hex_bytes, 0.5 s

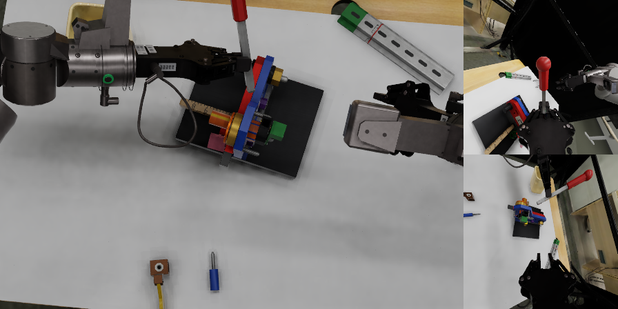R 186 872 241, -41 80 45, 22 -39 89, 19. L 13 869 301, 96 27 9, 27 -74 -62, 8. Camera 1087, 0 98 20, 100 0 0

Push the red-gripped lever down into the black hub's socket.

A0087A7EB7F4777386B68800800800800800800FFF
